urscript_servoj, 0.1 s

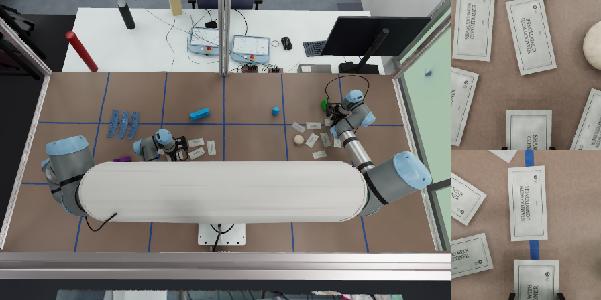R joints 71 -76 68 -63 131 -59, 591 -698 46, 0 0 -100, 100 -8 0, 45. L joints -31 -102 -108 -102 -111 4, 364 289 46, 0 -1 -100, -96 -28 0, 45. Camera -160 4 1564, 35 -1 -94, -1 -100 1
servoj([1.2408, -1.3319, 1.1849, -1.1018, 2.2830, -1.0302]) # right
rq_move(123) # right
servoj([-0.5326, -1.7881, -1.8816, -1.7860, -1.9334, 0.0651]) # left
rq_move(123) # left

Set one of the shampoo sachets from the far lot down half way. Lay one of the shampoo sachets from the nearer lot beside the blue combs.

servoj([1.2411, -1.3319, 1.1857, -1.1029, 2.2831, -1.0309]) # right
rq_move(186) # right
servoj([-0.5316, -1.7872, -1.8865, -1.7796, -1.9323, 0.0649]) # left
rq_move(185) # left
